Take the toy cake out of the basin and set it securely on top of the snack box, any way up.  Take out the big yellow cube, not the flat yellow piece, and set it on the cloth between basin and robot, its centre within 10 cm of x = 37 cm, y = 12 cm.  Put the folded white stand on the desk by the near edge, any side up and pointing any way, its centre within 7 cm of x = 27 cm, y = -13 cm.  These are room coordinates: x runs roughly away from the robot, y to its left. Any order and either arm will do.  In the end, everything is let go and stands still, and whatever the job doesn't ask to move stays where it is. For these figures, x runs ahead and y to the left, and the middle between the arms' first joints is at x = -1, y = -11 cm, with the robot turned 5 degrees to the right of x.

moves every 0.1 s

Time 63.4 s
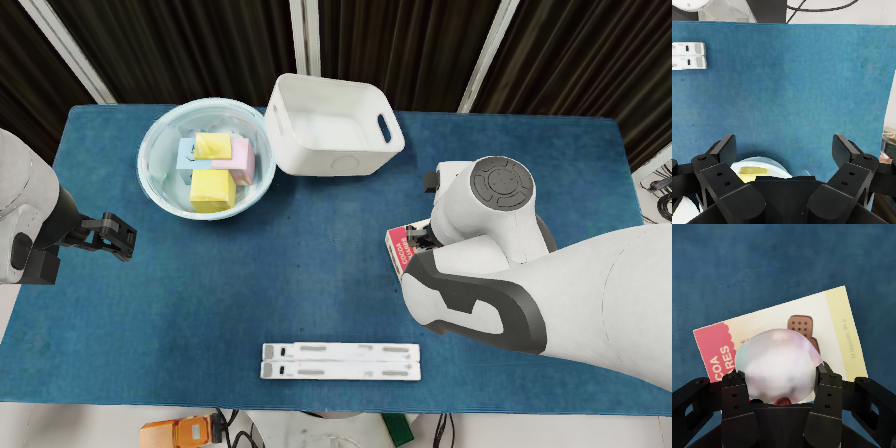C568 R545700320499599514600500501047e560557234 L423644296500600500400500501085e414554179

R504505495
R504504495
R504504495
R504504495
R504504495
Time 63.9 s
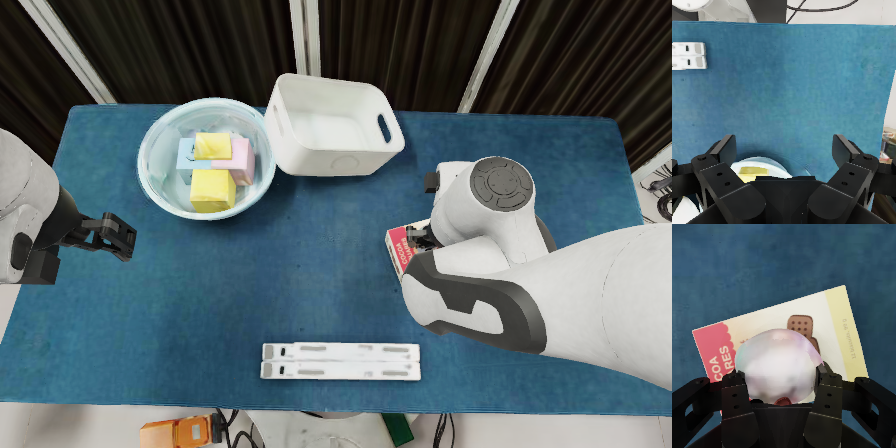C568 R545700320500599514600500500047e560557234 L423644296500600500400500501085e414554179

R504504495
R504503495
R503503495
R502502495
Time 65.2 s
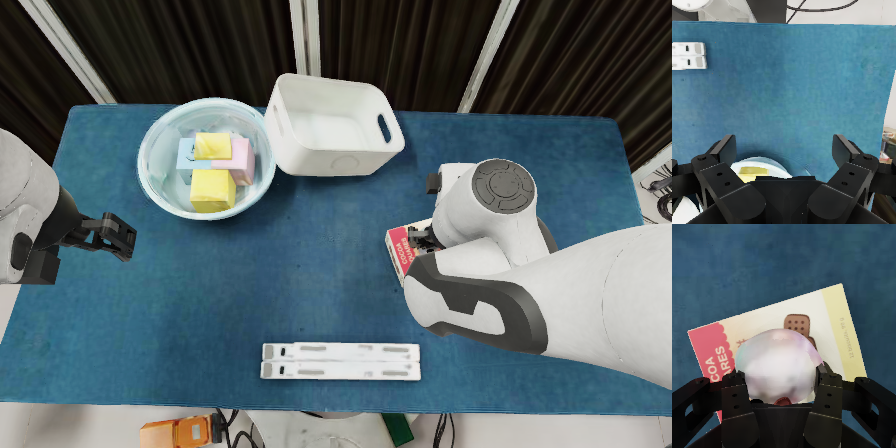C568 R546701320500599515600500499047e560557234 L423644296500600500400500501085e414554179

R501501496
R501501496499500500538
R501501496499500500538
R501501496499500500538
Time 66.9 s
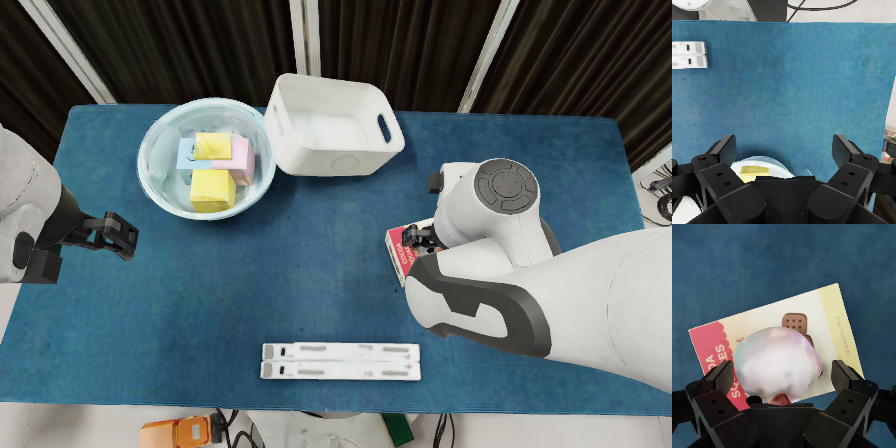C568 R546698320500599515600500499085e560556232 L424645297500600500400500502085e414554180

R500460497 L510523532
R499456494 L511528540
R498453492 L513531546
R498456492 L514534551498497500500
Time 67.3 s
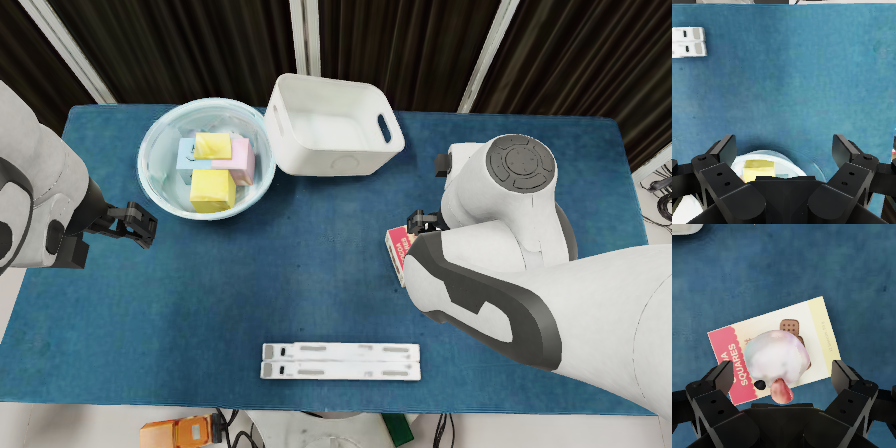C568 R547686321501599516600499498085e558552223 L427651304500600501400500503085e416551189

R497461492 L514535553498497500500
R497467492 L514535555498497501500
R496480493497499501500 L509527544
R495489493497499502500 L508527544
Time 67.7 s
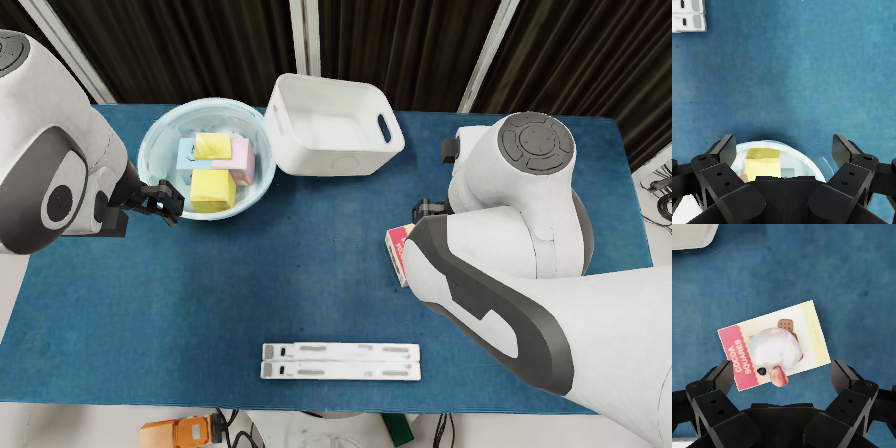C568 R548676320502599516600498498085e556549215 L431659314500600500400500501085e422548205

R495497494497499502500 L509528545
R494500494497499503500 L511530549
R494501494497499503500 L507526540
R494501494497499503500 L507529543
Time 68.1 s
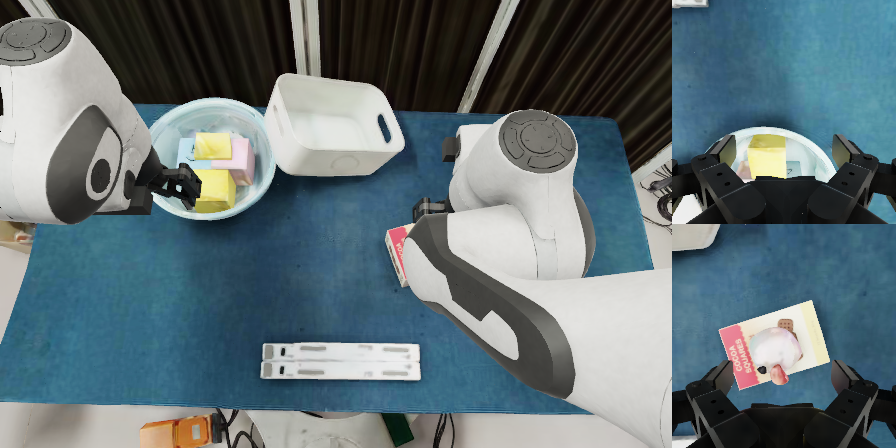C568 R547676320502599516600498498085e556549214 L435664323500600500400500500085e428548217

R495501494497499502500 L508531545
R495501494497499502500 L510534550
R496500496497500502500 L507529541
R496500497 L508530541
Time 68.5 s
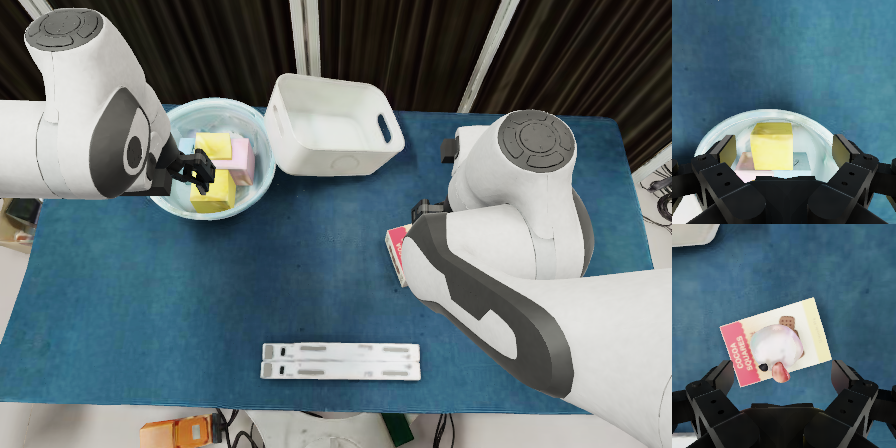C568 R547676319502599515600498499085e556549214 L437670332500600499400500500085e435550228

R496499497 L508529539
R496499498 L509528539
R496499498 L508527536
R496499498 L506524531
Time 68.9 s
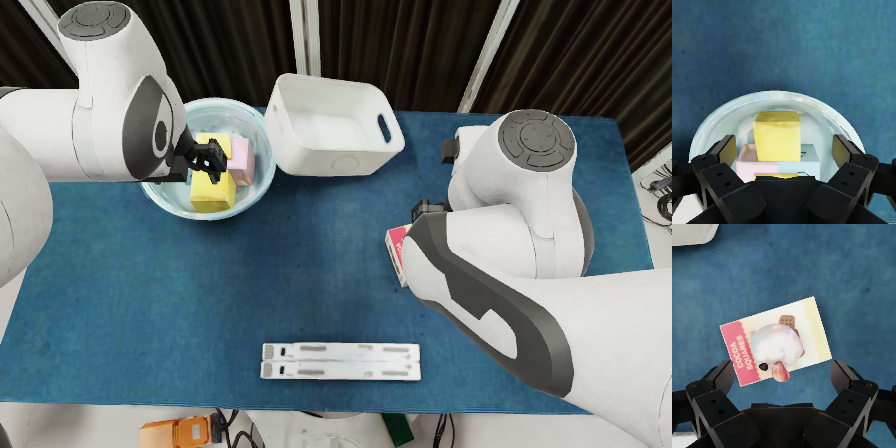C568 R547676319502599515600498499085e556549214 L440675339499600499400499500085e440553236

R496499498 L504523528
R496499498 L503521525
R497499499 L503519523
L502519522
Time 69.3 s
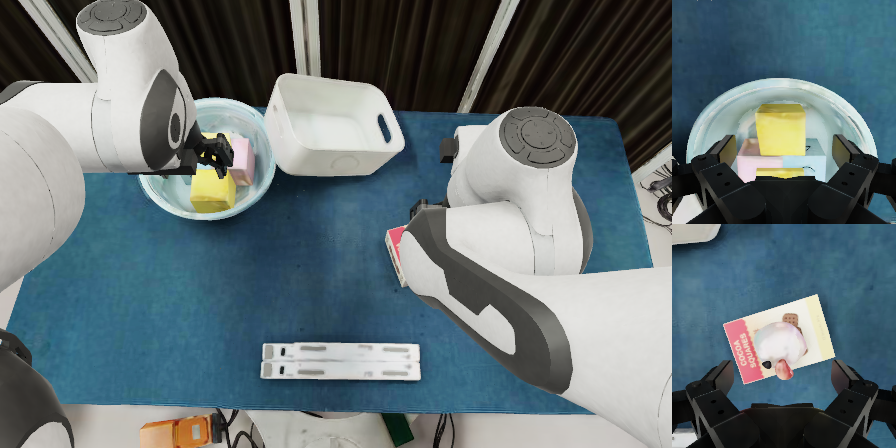C568 R546676319500599513600500499085e556549214 L441677343499600499400499500085e443555240

L502518521
L502519521
L501519520
L500518518
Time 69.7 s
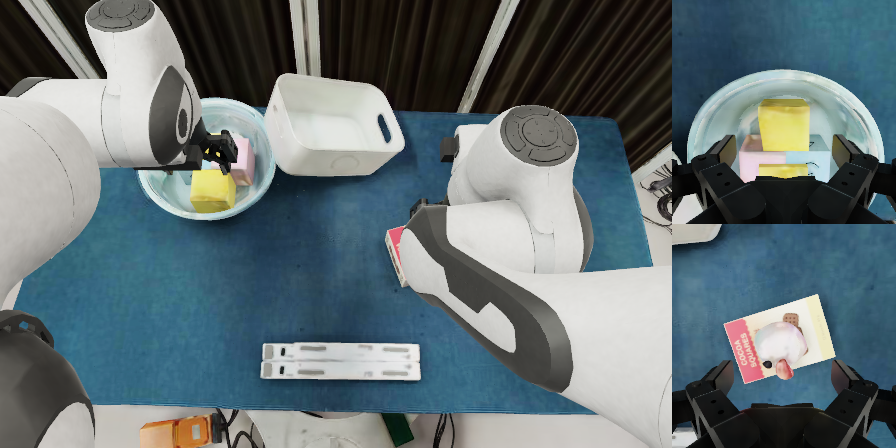C568 R546676319500599513600500499085e556549214 L442678345498600499400498500085e444556242

L499517516
L498515514
L498514513
L498513510
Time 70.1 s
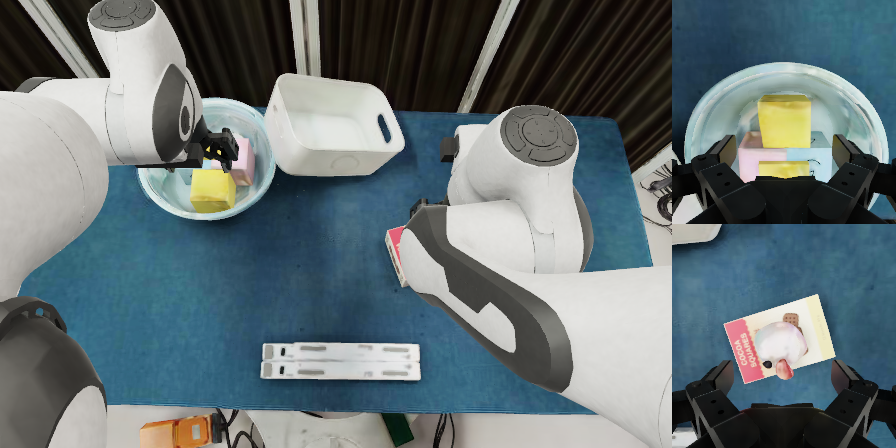C568 R546676319500599513600500499085e556549214 L442680347499600499400499500085e445557244

L499511508
L500510507
L500509507
L500509507
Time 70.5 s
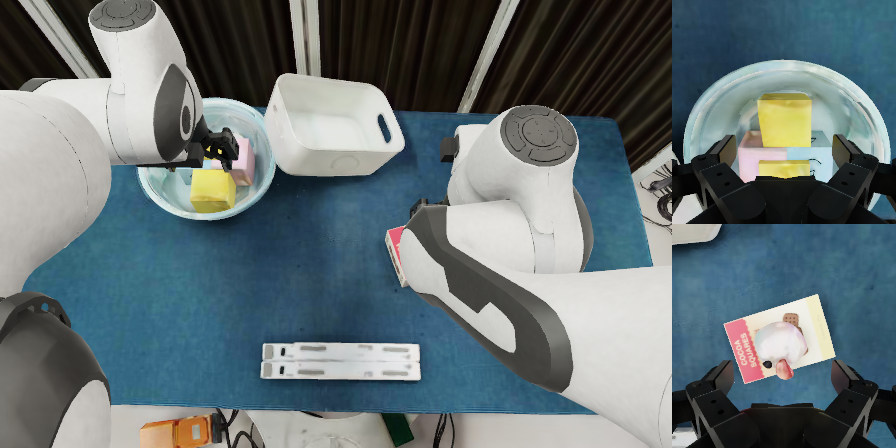C568 R546676319500599513600500499085e556549214 L443680347499600500400499500085e445557245

L499509506
L499507504
L499504502
hold
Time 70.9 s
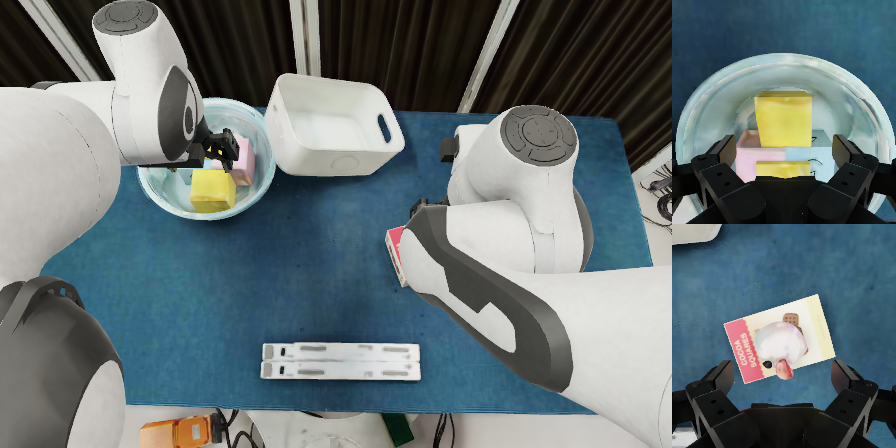C568 R546676319500599513600500499085e556549214 L442683348499600499400499501085e446559247

L501498500
L501497500
L501497499
L501497498
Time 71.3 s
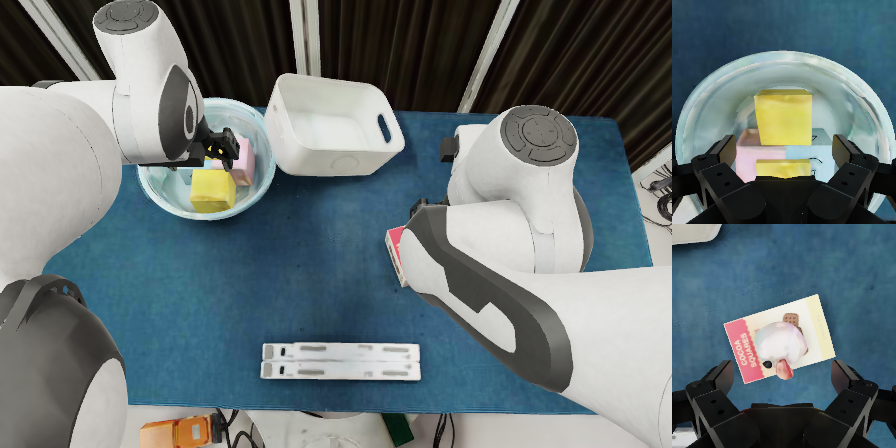C568 R546676319500599513600500499085e556549214 L442683349499600500400499501085e446559248

L501498498
L501498498
L501498498
L500498498
L500498498
L500510497500499499500
L500522496500497499500
L499535496500497500500
L498542495
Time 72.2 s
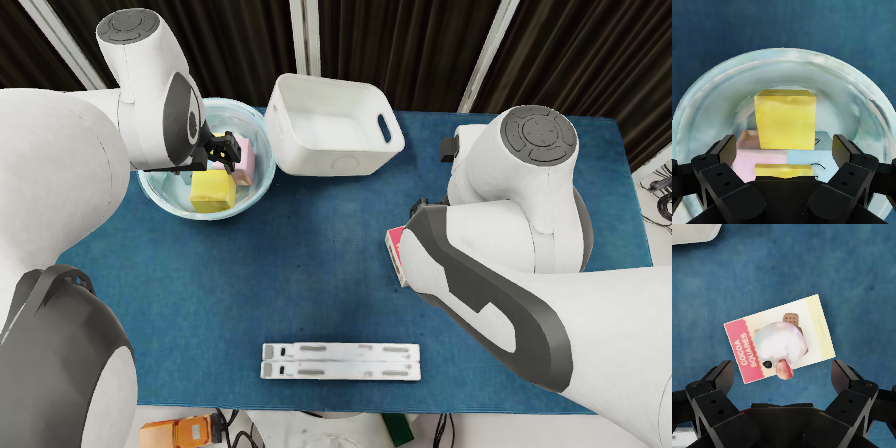C568 R546676319500599513600500499085e556549214 L442686349501600500400501499085e446560249

L499537495
L499532495
L500524496
L500519497
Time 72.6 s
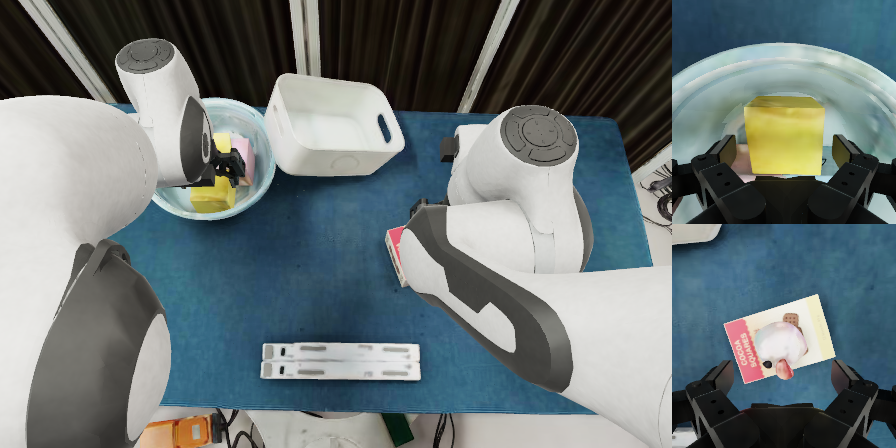C568 R546676319500599513600500499085e556549214 L442699348500600499400499498085e449565255

L500514497
L500511498
L500509498
L500509498
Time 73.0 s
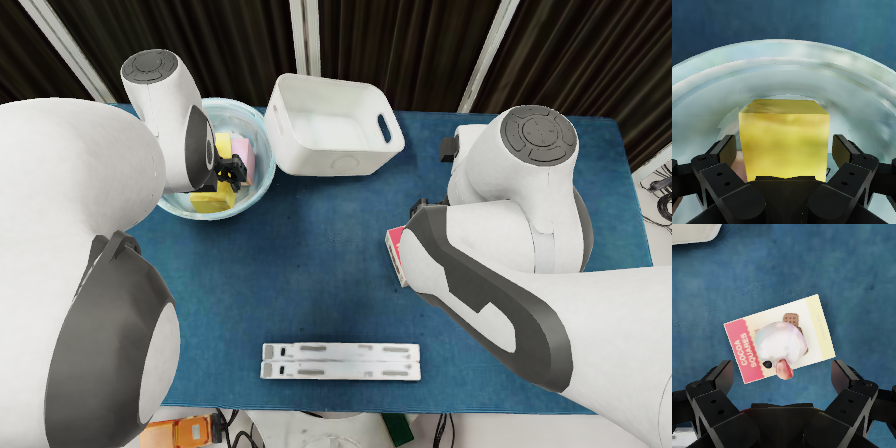C568 R546676319500599513600500499085e556549214 L442703348500600499400500498085e449567257

L500509498
L500509498
L500508499
L501504499
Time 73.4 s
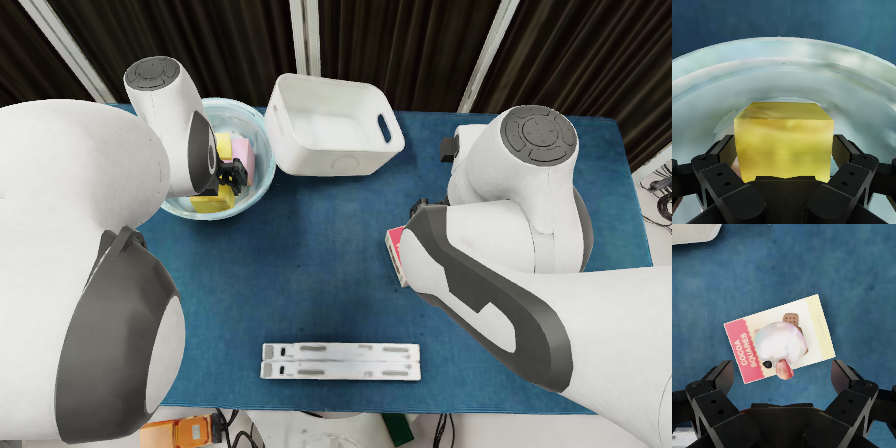C568 R546676319500599513600500499085e556549214 L442705348500600499400500498085e449568259

hold
hold
hold
hold
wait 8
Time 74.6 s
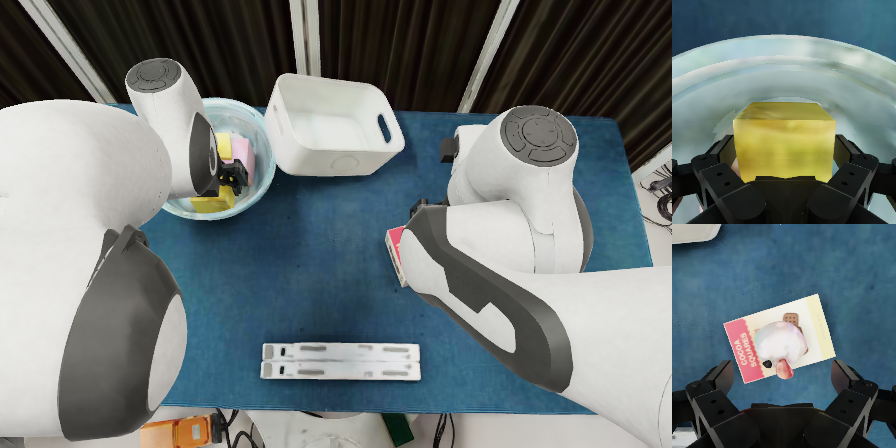C568 R546676319500599513600500499085e556549214 L442706348500600500400500498085e450568259

L500499499500499499460
L500499499500499499460
L500499499500499500460
L500499499500500500460
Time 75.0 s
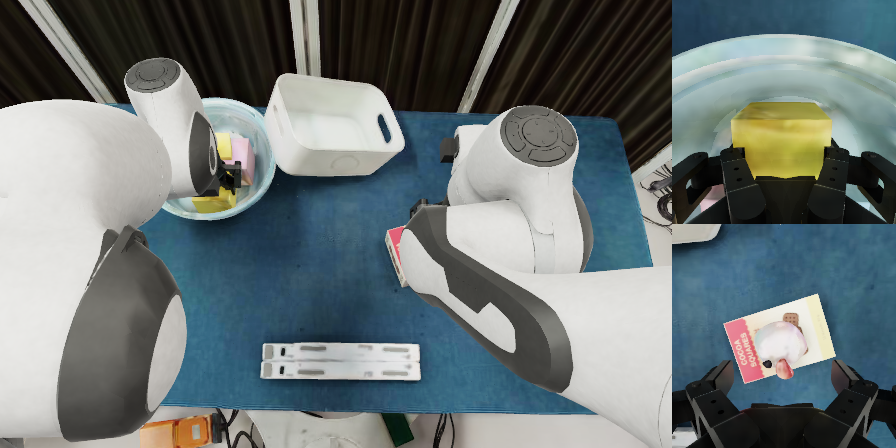C568 R546676319500599513600500499085e556549214 L442706348500600500400500497053e450568259

L500499498500500500460
L499500498500500500460
L499500498500500500460
L499500498500500500460
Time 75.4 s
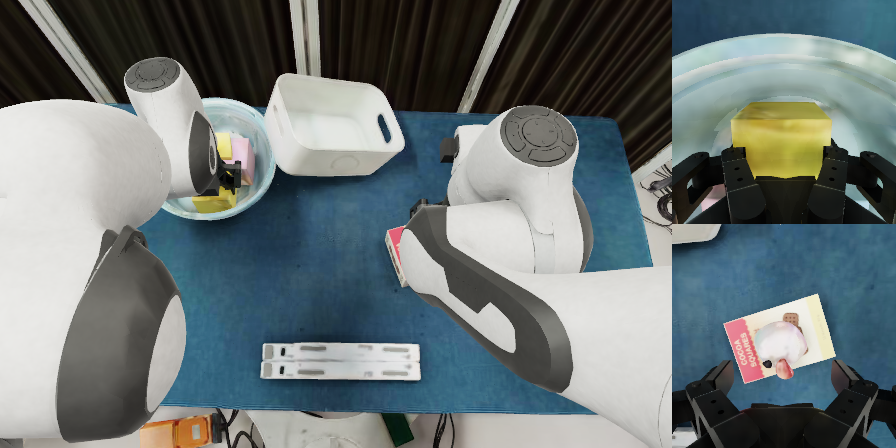C568 R546676319500599513600500499085e556549214 L442705348500600500400500497053e449568259

L499500498
L499500498
L499500498
L499500498
L499492495
L500483491
L500471489
L500462488
L499453487
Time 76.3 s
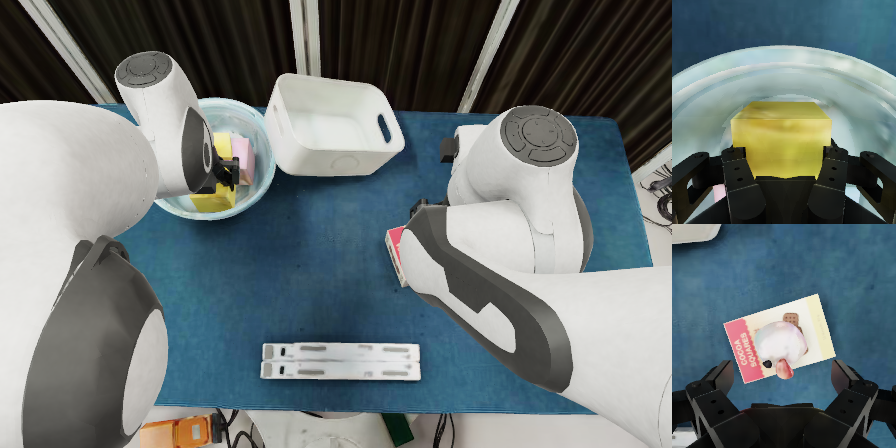C568 R546676319500599513600500499085e556549214 L442699348502600502400502498052e448564255

L498449486
L499441484498498502490
L500435483498498502490
L500446471498497502490
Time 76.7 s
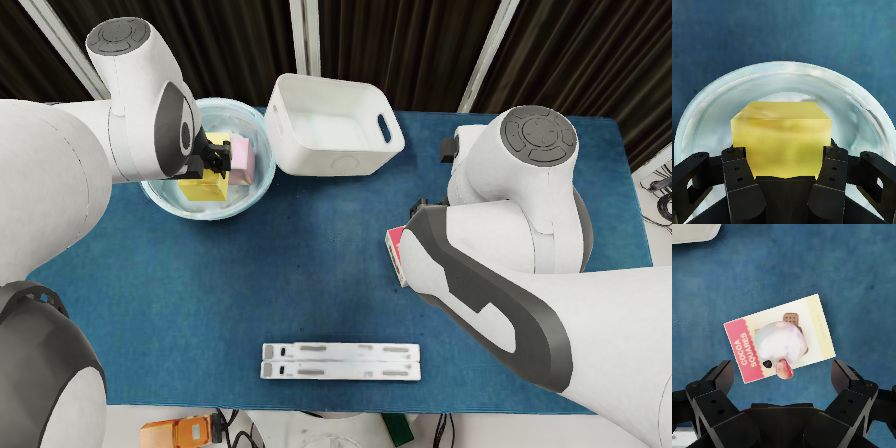C568 R546676319500599513600500499085e556549214 L442683346502600502400502499052e443557245

L499458460498497502490
L498471450497497502490
L498485444497497502490
L498493441497498502490
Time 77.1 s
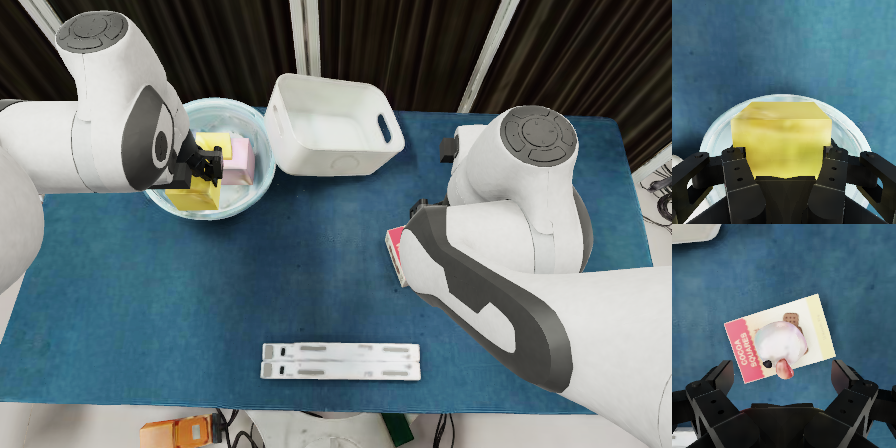C568 R546676319500599513600500499085e556549214 L442674335502600501400502499052e437551232

L498497441498498502490
L498499455499497502490
L499500457500497502490
L498501457501497502490
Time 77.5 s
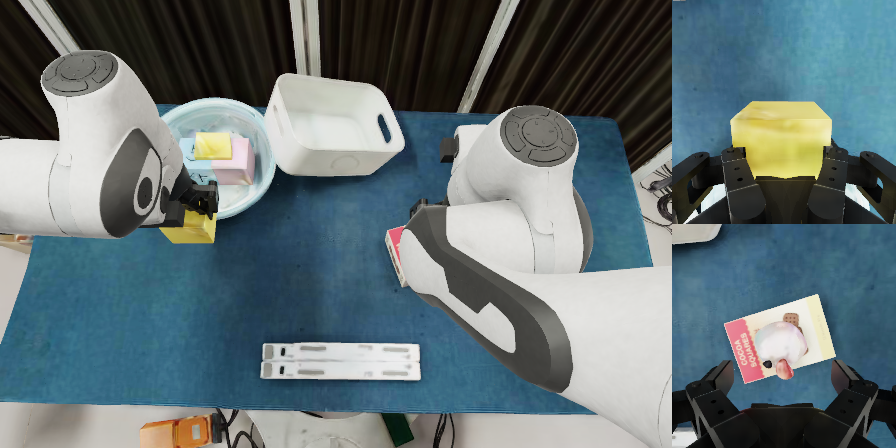C568 R546676319500599513600500499085e556549214 L441674321502600499400502499052e432548221

L498502452501497502490
L498501462501497502490
L498507462501497501490
L497513463501497501490
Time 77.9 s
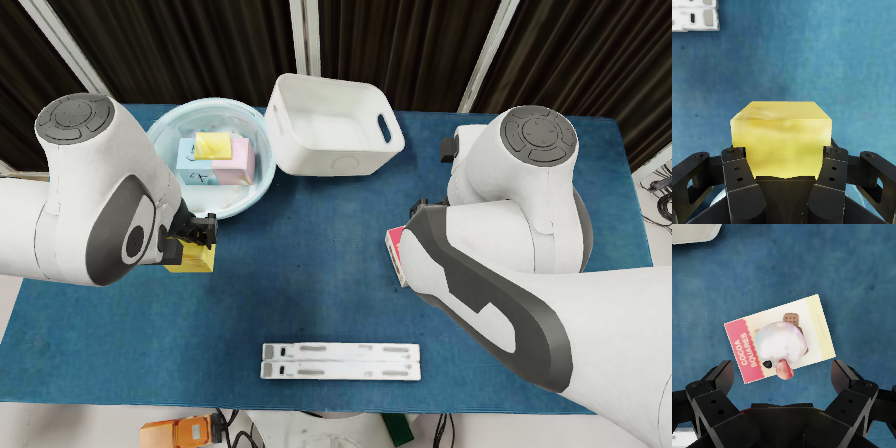C568 R546676319500599513600500499085e556549214 L442676309502600499400502500052e428547213

L495521460501497502490
L494517469501497502490
L494524475501497502490
L495529482501497502490
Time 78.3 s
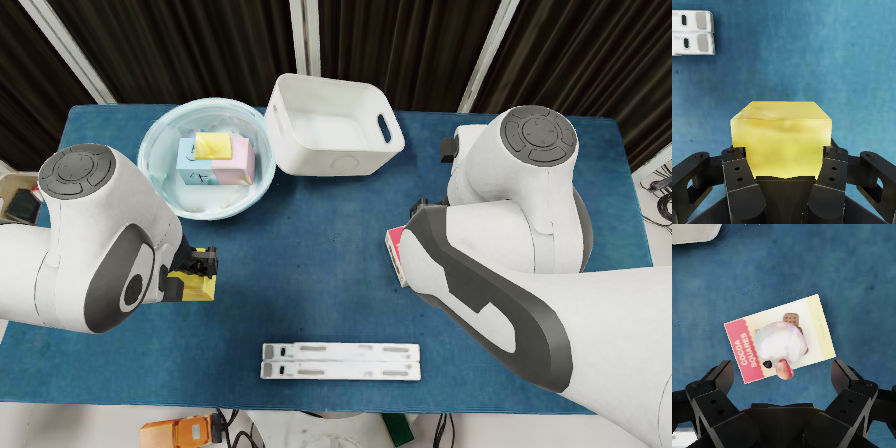C568 R546676319500599513600500499085e556549214 L442683300502600499400502500052e426547210

L495536484501497503490
L494532489500497503490
L493535494499497503490
L492534500499497503490
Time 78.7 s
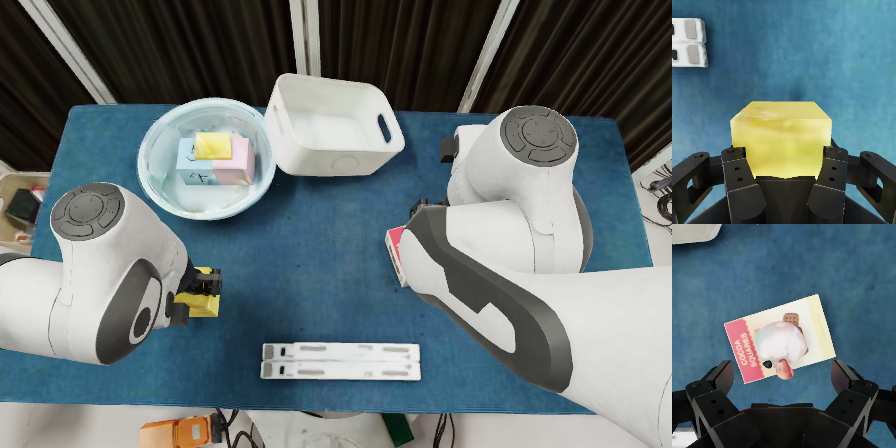C568 R546676319500599513600500499085e556549214 L442691295502600501400502499052e428547213

L493533503499497503490
L495532504498498503490
L497529504498499502490
L498522504
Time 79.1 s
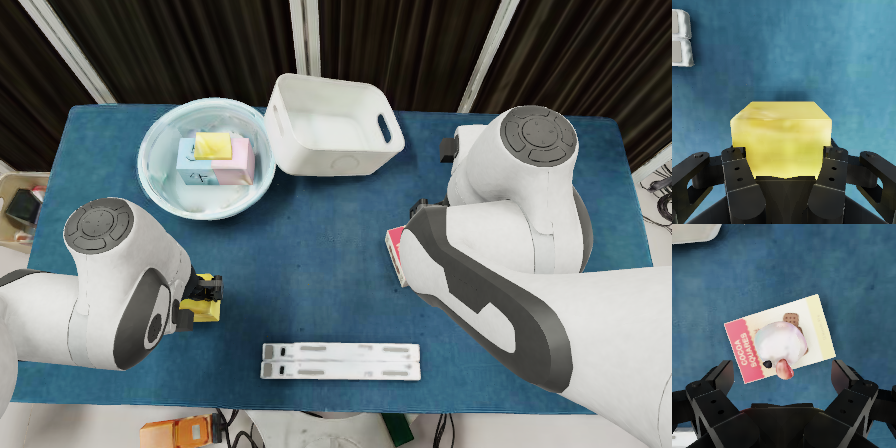C568 R546676319500599513600500499085e556549214 L441698294502600501400502497052e432548221

L498518505
L498515506
L498514507
L498515507
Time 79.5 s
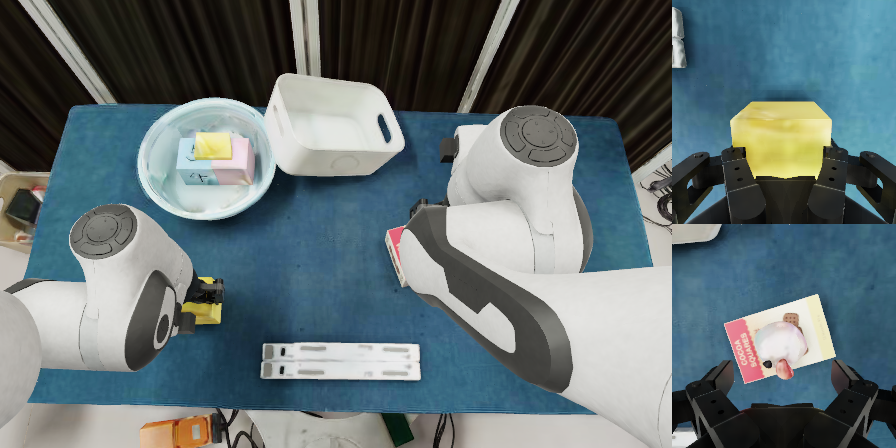C568 R546676319500599513600500499085e556549214 L440701294502600501400502497052e434549225

L499516507
L499515507
L500513507
L500510508
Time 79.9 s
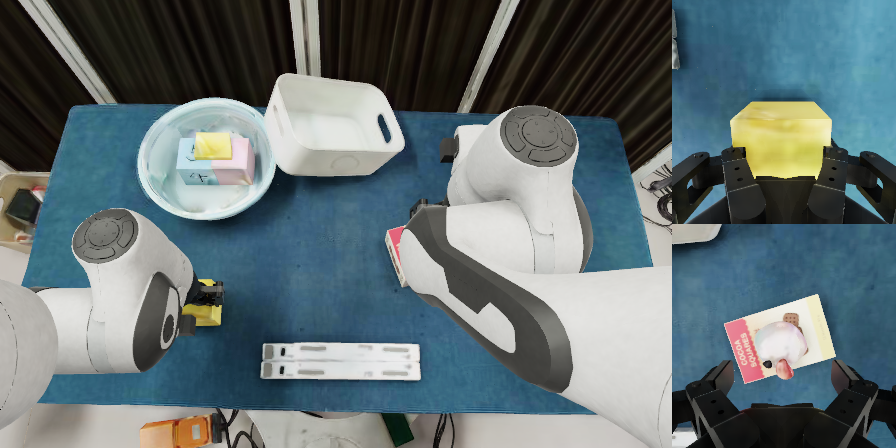C568 R546676319500599513600500499085e556549214 L440704294502600501400502497052e436550227

L501508508
L501506509
L501506508
L501506508
L501506508
L501506508
L501506508
L500506507
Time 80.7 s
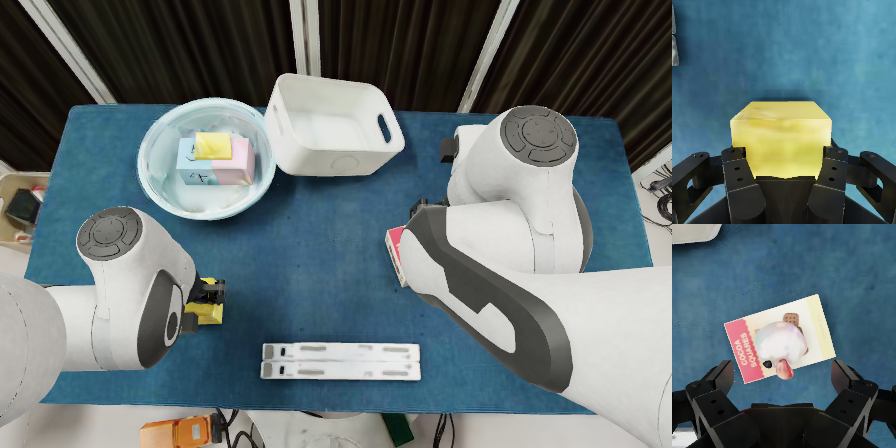C568 R546676319500599513600500499085e556549214 L440704295501600501400501497052e437550229

L499505505
L498504502
L498501501
hold
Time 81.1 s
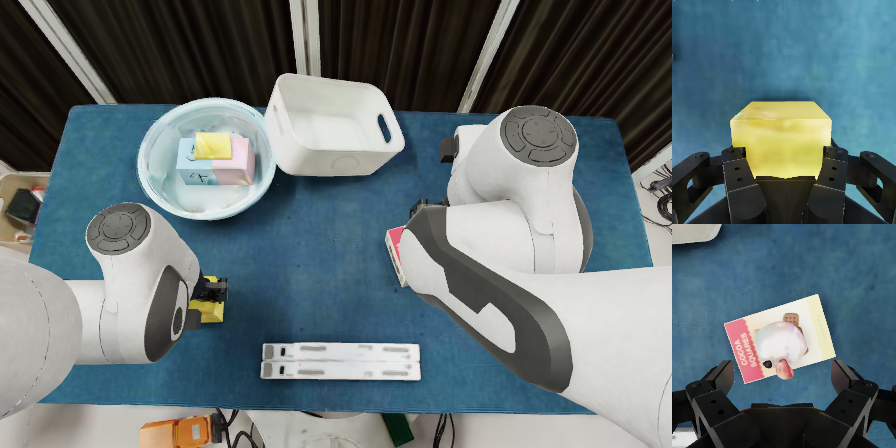C568 R546676319500599513600500499085e556549214 L440706296500600500400500498052e438551231

hold
hold
hold
hold
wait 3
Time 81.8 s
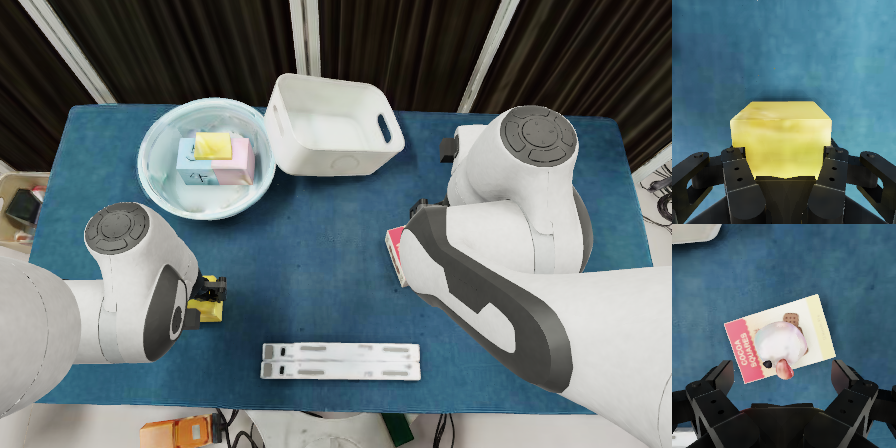C568 R546676319500599513600500499085e556549214 L440706296500600500400500497053e438551231

hold
hold
L501499499500500500532
L501499499500499500532
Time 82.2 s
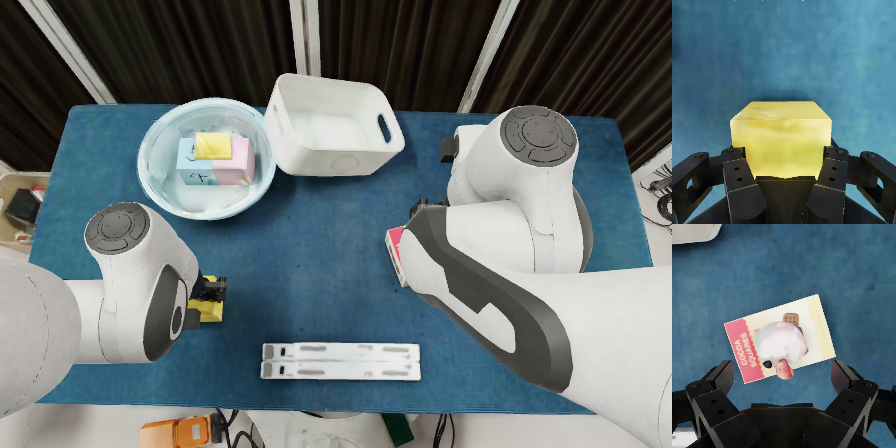C568 R546676319500599513600500499085e556549214 L440706296500600500400500498057e438551231

L501499499500499500532
L500499499500499500524
L500499499500499500512
hold
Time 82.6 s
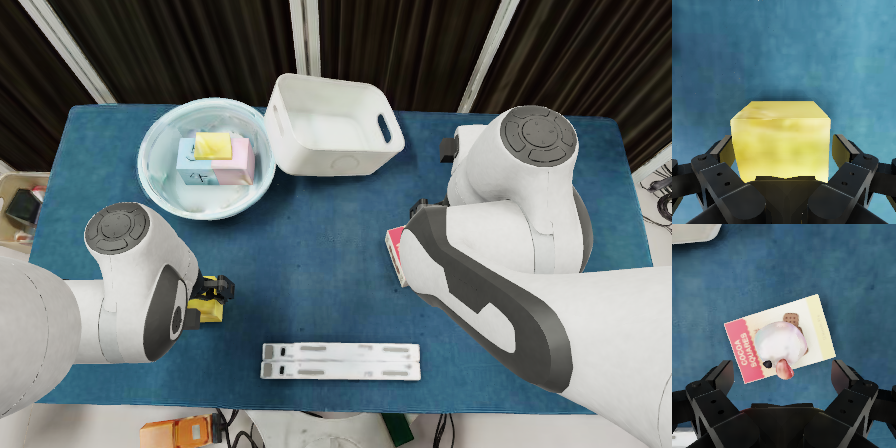C568 R546676319500599513600500499085e556549214 L440706296500600500400500497085e438551231

hold
hold
hold
hold
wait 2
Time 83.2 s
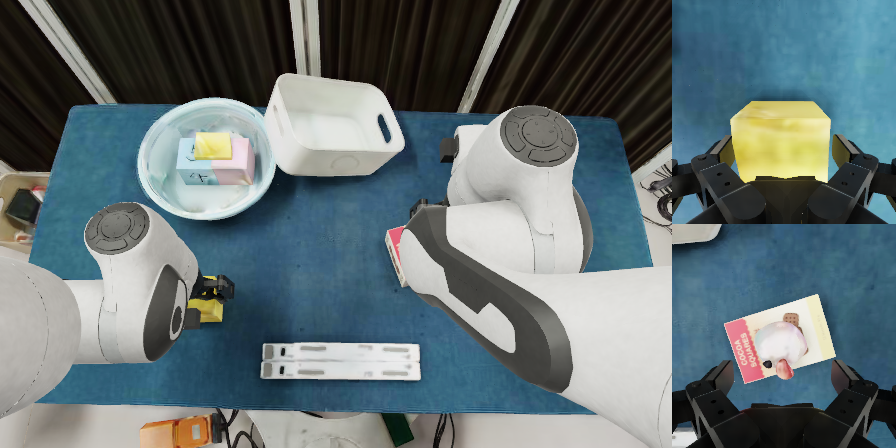C568 R546676319500599513600500499085e556549214 L440706296500600500400500496085e438551231

L501483499
L501468499
L501447499
L502430499
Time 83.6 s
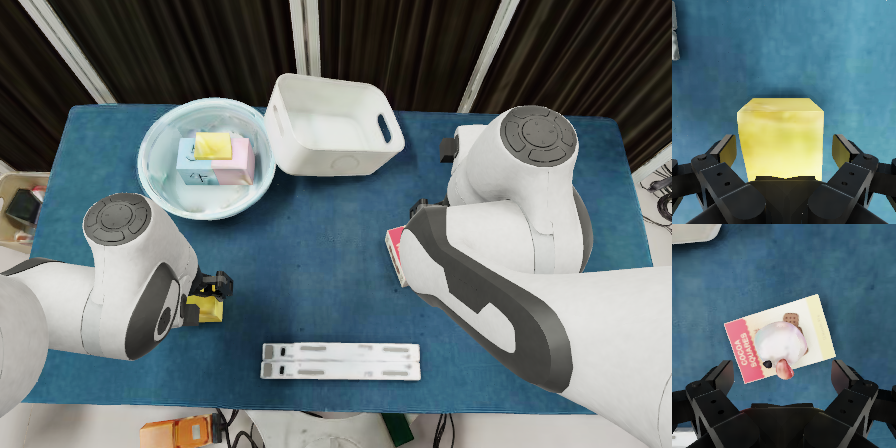C568 R546676319500599513600500499085e556549214 L440699296498600499400498497085e433549224

L501429499
L498435498
L496458496
L495478496
